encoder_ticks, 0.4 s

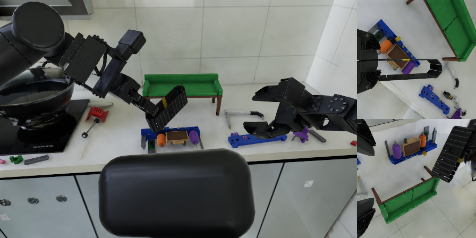R joints -99 -96 71 -142 -56 38 19, 473 -231 219, 78 47 -41, 61 -42 67, 71. L joints -120 42 -82 -92 135 71 30, 499 59 222, 46 -45 -77, -71 -71 -1, 2. Camera -67 20 562, 83 -7 -55, -8 -100 0
920,951,2857,436,1413,2478,2264,71,683,2528,1115,1002,3589,2860,2394,2

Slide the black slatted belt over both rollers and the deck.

966,929,2915,429,1580,2301,2262,71,708,2506,1129,987,3531,2834,2346,0
